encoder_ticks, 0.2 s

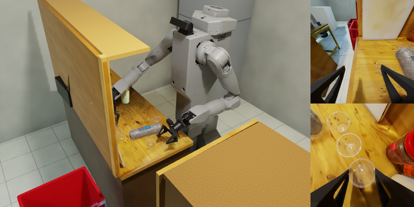R joints -23 -39 38 88 -5 -43 47, 608 -162 33, 27 46 -85, 87 -50 0, 62. L joints -31 4 3 -125 4 26 1, 442 248 104, 92 -1 -38, -1 -100 0, 90. Camera 1227 1330 1292, -46 -69 -56, -83 56 0
1782,1607,2480,3053,1988,1561,2585,62,1691,2090,2080,629,2097,2346,2062,90

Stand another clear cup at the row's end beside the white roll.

1782,1611,2482,3051,1989,1562,2583,82,1691,2090,2080,629,2097,2346,2062,89
